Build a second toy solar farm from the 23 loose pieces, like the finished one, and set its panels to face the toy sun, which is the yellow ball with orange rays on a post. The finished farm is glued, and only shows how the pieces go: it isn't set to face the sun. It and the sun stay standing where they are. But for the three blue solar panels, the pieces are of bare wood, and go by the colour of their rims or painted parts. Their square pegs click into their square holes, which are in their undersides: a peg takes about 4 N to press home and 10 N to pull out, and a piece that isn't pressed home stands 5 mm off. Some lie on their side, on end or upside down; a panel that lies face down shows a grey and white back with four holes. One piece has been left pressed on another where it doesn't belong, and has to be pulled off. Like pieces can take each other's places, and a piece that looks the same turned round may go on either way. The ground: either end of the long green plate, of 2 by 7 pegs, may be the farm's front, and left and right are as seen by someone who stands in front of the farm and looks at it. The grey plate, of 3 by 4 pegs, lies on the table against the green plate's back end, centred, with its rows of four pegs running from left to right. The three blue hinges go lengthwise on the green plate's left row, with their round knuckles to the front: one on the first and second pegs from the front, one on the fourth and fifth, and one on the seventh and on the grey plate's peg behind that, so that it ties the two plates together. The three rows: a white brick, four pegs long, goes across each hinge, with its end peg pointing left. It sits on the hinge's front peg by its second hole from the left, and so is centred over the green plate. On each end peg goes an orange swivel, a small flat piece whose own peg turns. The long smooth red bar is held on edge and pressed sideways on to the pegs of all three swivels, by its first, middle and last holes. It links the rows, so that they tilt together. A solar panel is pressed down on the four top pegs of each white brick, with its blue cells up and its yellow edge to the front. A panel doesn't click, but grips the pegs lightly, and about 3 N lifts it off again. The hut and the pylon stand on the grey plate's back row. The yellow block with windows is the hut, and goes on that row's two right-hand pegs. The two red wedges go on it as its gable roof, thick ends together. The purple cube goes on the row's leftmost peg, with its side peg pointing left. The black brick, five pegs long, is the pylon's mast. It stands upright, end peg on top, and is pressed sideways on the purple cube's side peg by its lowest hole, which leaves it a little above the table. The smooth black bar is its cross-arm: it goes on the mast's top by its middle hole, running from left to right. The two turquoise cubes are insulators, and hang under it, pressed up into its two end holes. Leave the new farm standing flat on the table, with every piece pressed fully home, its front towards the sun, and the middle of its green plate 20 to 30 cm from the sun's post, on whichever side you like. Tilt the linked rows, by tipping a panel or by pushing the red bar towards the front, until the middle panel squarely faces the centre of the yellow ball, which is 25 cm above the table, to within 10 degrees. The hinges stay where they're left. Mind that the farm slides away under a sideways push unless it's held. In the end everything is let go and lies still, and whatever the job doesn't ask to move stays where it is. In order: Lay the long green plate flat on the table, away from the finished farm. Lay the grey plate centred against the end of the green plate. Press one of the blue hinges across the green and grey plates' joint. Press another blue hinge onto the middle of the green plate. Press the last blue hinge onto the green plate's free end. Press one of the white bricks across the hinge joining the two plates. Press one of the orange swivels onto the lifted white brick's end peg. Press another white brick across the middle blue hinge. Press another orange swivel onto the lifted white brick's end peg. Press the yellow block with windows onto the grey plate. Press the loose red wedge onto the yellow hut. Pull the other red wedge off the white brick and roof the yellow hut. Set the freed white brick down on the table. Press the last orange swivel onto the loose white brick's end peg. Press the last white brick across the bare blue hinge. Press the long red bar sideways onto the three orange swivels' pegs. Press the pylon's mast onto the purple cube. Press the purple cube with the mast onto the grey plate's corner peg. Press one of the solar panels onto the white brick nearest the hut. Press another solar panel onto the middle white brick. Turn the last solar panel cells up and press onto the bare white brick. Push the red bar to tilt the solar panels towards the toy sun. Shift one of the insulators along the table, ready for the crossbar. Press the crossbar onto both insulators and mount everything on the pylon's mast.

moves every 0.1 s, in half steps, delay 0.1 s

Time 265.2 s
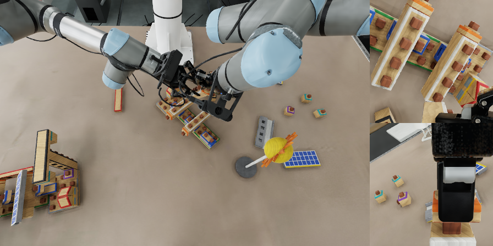C564 R519631348584553488463539416032 L522617339485587547408470526031

hold
hold
hold
hold
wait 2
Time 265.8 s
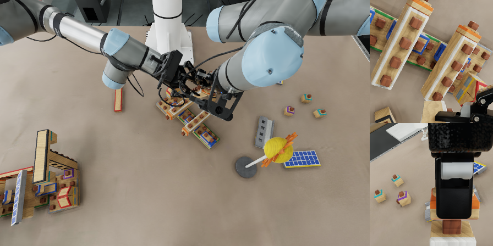C564 R519632348584554488463539416032 L522617339485587547408470526031

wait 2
L516498506
L532494511
L557488522
L576482528
L582484532
L581488535
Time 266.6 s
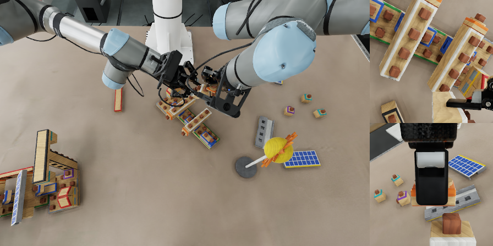C564 R519632348584554488463539416032 L528615341485587547408470526031

L564496532
L547504529
L527506520
L515506513
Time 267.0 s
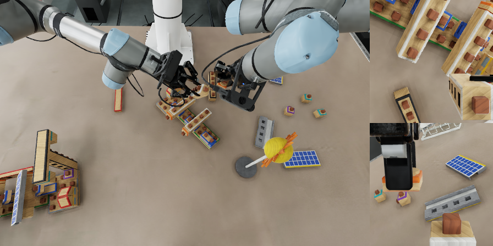C564 R519632348584554488463539416032 L536615345485587547408470526031

L508504507
L504504503
hold
hold
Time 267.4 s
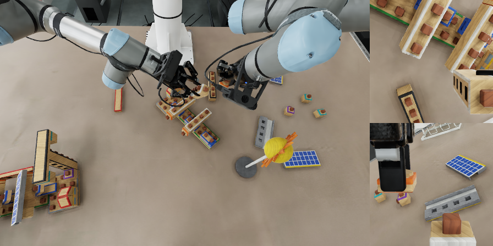C564 R519632348584554488463539416032 L537615346485587547408470526031

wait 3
L485484492
L472468482
L440462462
L416462445
L412490446
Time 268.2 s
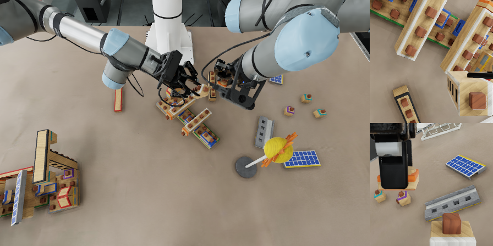C564 R519632348584554488463539416032 L534613345485587547409470527031

L419518456
L440534476
L457544494
L474534501
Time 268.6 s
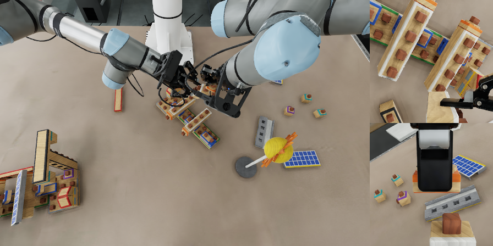C564 R519632348584554488463539416032 L524614339484587547408470526031

L486524502
L494514501
L498508501
L500504500
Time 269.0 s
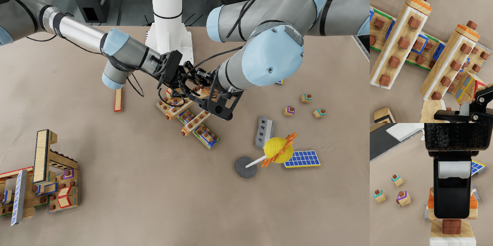C564 R519632348584554488463539416032 L522617340484587547409469527031

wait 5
L500502500
L501504502
L501504502
L501504502
L499506503
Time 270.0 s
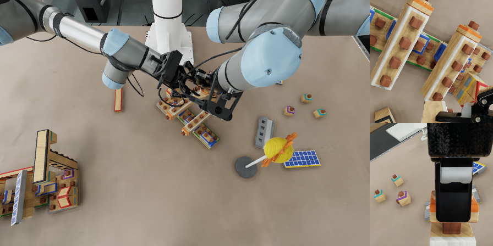C564 R519632348584554488463539416032 L522618340485587547408470526031

L499506503
L497506504
L497506504
L497506504
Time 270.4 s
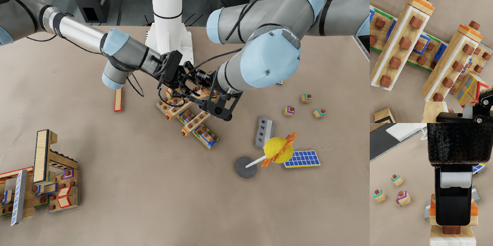C564 R519632347583554488462539416032 L522618340485587547408470526031

L497506504
L499504503
hold
hold
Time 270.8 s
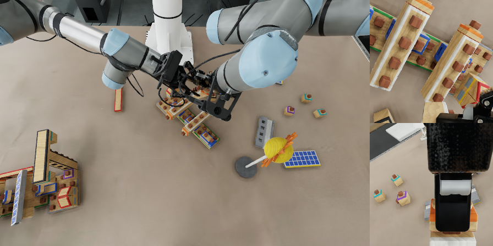C564 R519632347583554488462539416032 L522619340485587547408470526031

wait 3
L499502503
L500506504
L500506504
L498508505
L498508505
L497508504
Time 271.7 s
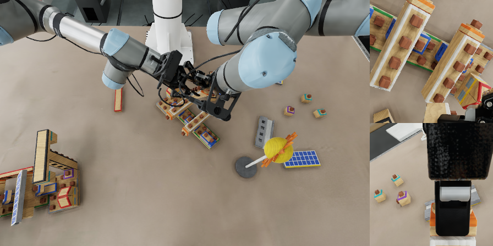C564 R519632347584554488463539416032 L522620341485587547408470526031

L498508505
L496508506
L498508505
R502496499 L498508505
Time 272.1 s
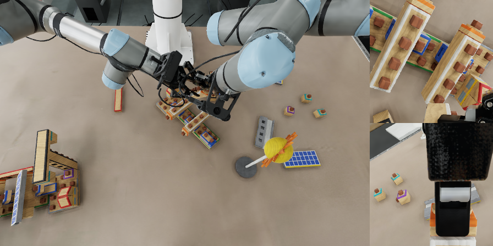C564 R518632348583554488462539416032 L522621341484587546408470526031

R501494497 L498508505
R501494497 L498506505
R501494497 L499500503
R501492497 L500494500
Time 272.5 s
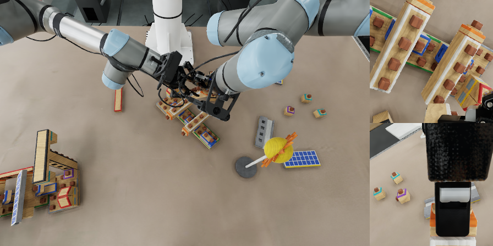C564 R518633348583554488462539416032 L522621341484587546408470526031

R503492496 L501490497
R503492496 L503486496
R503492496 L502488495
R501494497 L500488496
